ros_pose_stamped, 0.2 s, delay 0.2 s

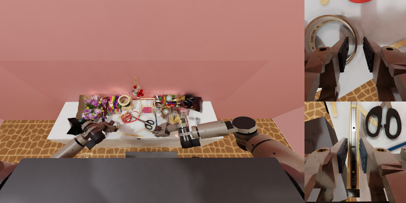R 356 -26 70, 14 45 -88, 96 -29 0, 17. L 399 291 44, 27 -15 -95, -49 -87 0, 21. Base. Head 0 58. Camera 129 -2 878, 53 -1 -85, 0 -100 0
right_pose: {position: {x: 0.3565, y: -0.0260, z: 0.0696}, orientation: {x: -0.780, y: -0.578, z: -0.194, w: 0.143}}
right_gripper: {position: 0.0171}
left_pose: {position: {x: 0.3987, y: 0.2914, z: 0.0439}, orientation: {x: 0.956, y: -0.250, z: 0.151, w: 0.039}}
left_gripper: {position: 0.0212}
base: {forward: 0.0000, left: 0.0000, turn_left: 0.000}
head: {pan: 0.000, tilt: 1.010}

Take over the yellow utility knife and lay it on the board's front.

right_pose: {position: {x: 0.3566, y: -0.0260, z: 0.0696}, orientation: {x: -0.779, y: -0.579, z: -0.194, w: 0.143}}
right_gripper: {position: 0.0000}
left_pose: {position: {x: 0.3963, y: 0.2619, z: 0.0855}, orientation: {x: 0.930, y: -0.327, z: 0.158, w: 0.057}}
left_gripper: {position: 0.0397}
base: {forward: -0.0001, left: 0.0000, turn_left: 0.000}
head: {pan: 0.000, tilt: 1.008}
